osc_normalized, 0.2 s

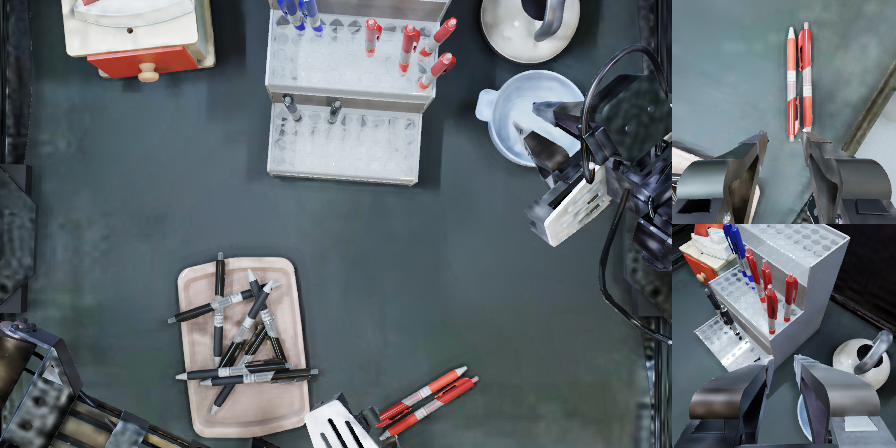R 108 -180 264, 60 54 -59, 67 -75 -1, 16. L -217 -59 85, 13 -24 -96, -86 -51 1, 27. Camera 1 1 852, 2 -1 -100, 1 -100 1

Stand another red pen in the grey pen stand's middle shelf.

[0.000, 0.000, 0.000, 0.000, 0.000, 0.000, 0.49, 0.022, -0.085, -0.054, 0.000, 0.000, 0.000, 0.11]
